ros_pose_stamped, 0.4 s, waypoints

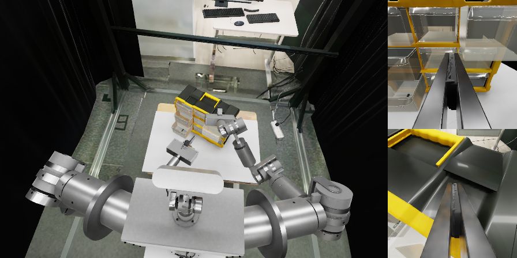R 607 -109 318, 80 6 -60, 6 -100 -1, 0. L 457 22 251, 89 -43 -18, -43 -90 0, 0. Camera -170 -16 1394, 52 3 -86, 11 -99 3
right_pose: {position: {x: 0.6068, y: -0.1087, z: 0.3179}, orientation: {x: -0.895, y: -0.026, z: -0.445, w: 0.018}}
right_gripper: {position: 0.0000}
left_pose: {position: {x: 0.4566, y: 0.0220, z: 0.2507}, orientation: {x: 0.748, y: -0.171, z: 0.625, w: 0.144}}
left_gripper: {position: 0.0000}

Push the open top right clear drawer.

right_pose: {position: {x: 0.6069, y: -0.1087, z: 0.3179}, orientation: {x: -0.895, y: -0.026, z: -0.446, w: 0.018}}
left_pose: {position: {x: 0.4327, y: -0.0551, z: 0.2472}, orientation: {x: 0.748, y: -0.171, z: 0.625, w: 0.144}}
